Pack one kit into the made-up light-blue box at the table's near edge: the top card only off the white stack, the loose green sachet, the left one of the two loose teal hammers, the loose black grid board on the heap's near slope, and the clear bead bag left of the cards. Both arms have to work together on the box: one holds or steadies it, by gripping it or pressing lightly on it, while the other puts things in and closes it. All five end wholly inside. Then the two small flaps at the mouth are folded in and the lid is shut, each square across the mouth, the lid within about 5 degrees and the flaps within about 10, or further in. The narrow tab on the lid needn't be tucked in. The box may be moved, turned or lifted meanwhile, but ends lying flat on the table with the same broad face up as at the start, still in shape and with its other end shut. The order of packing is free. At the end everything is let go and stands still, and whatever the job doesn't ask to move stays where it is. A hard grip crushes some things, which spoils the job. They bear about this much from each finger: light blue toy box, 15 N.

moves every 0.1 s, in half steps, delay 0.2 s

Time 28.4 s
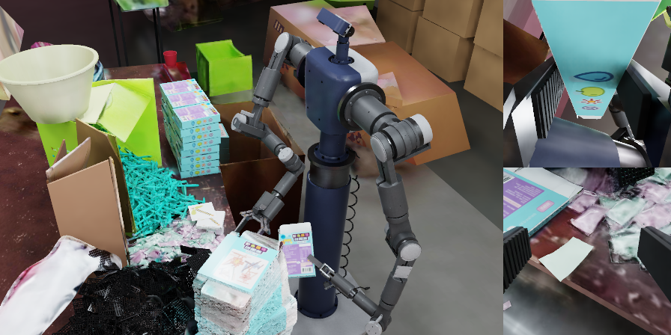C534 R485817593437550440431501573073e506774718 L552850606428477566479417448035e625791557

R470504489479498516500e530526528
R483510489481494517500e533526527
R499516491486490516500e533524527
R513524494491488514500e533522527
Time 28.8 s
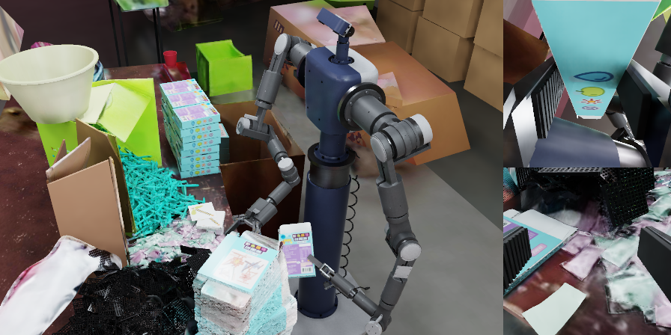C534 R477814588432529432431506572073e512779723 L552850606428477566479417448035e625791557

R523530495493486513500e531520526
R529534496496484511500e529518525
R532538499499484508500e526516522
R532536501501486504500e520512520
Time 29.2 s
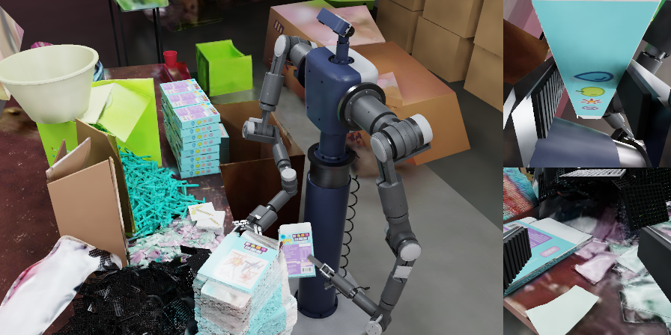C534 R481818586437515424423504564073e518784728 L552850606428477566479417448035e625791557

R525528502501490503500e514508514
R514518503e508504507
R506508502e503502503
hold
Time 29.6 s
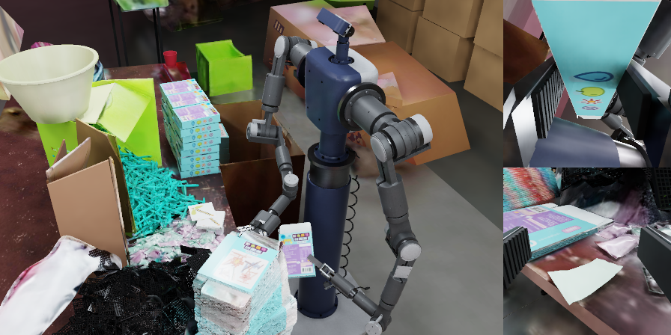C534 R486824585444513418418501557073e522786731 L552850606428477566479417448035e625791557

hold
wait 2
R495512496499498502500
R492522493
R493524491
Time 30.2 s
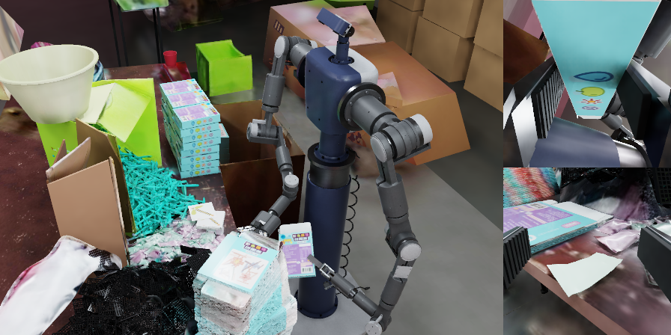C534 R486825586444513418418501557073e522786731 L552850606428477566479417448035e625791557

R496512494
R496502488
R491504484
R491504484
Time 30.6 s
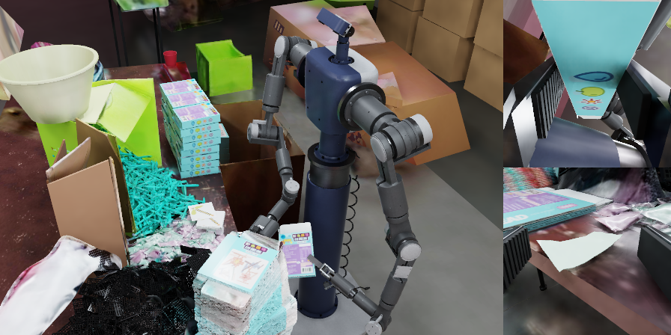C534 R485831585444514418417500556073e523785728 L552850606428477566479417448035e625791557

R494506492
R497508497
R499506497502500501495
R501502498502500501495
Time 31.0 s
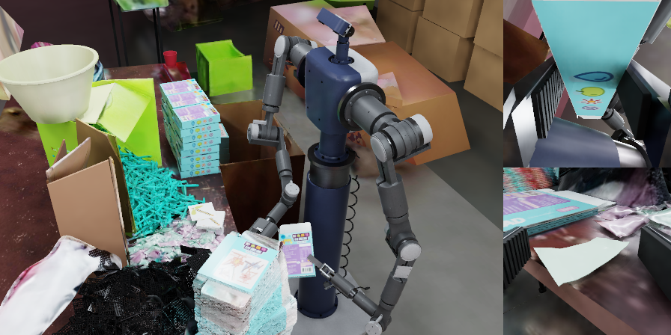C534 R484831582444513418417500556073e523784725 L552850606428477566479417448035e625791557

R500500500500500500495
R500500500500500500490
R500500500500500500490
R500500500500500500490
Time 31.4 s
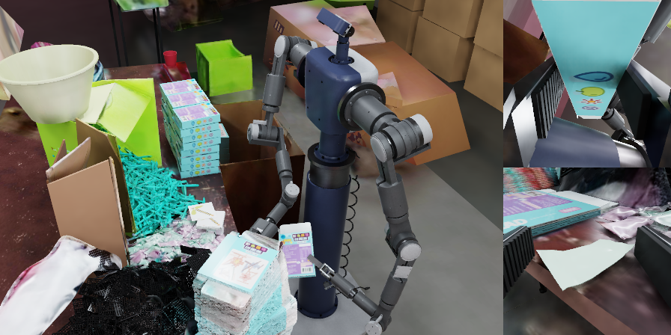C534 R484831582445513418417500556068e523784725 L552850606428477566479417448035e625791557

R500500500500500500490
R500500500500500500495
R500500500500500500492
R500500500500500500495
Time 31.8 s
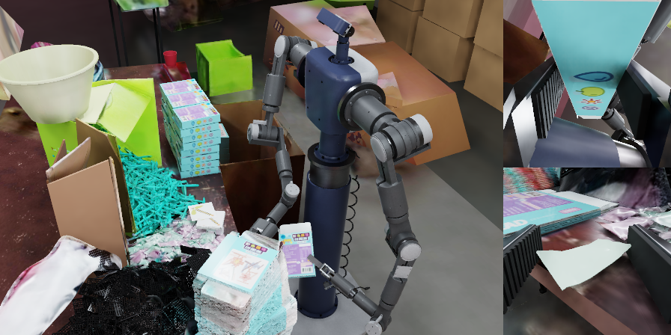C534 R484830582445513418417500556059e523784725 L552850606428477566479417448035e625791557

R500500500500500500495
R500488500500500500505
R500476500
R497484501
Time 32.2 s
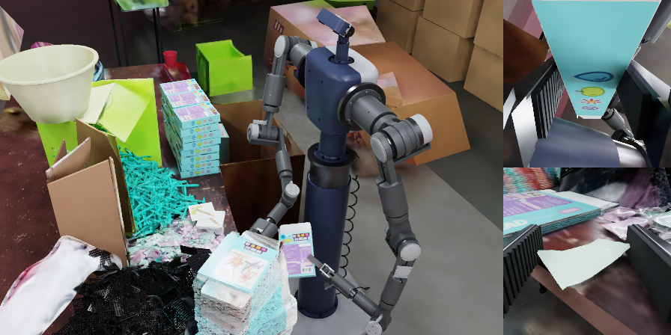C534 R484830582445513418417500556059e523784725 L552850606428477566479417448035e625791557

R501484504e509508516
R504476506e509512522
R503476510
R502484507
